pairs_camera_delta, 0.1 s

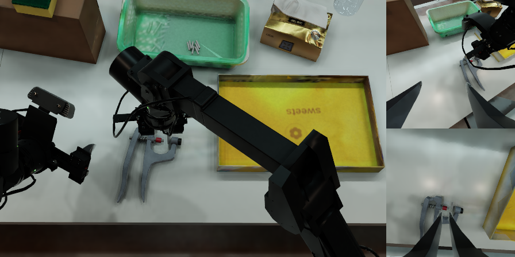R -63 0 863, -6 29 96, 100 -5 8, 13. L -216 14 766, 34 -29 89, 87 45 -18, 85. Camera 850, 2 -39 -92

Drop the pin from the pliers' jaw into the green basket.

R: position x=+11 y=+0 z=+9 rotation rx=-1.1 ry=+2.3 rz=+0.2 grip=-1 | L: position x=-3 y=-5 z=-1 rotation rx=+1.0 ry=-0.9 rz=-0.9 grip=+1
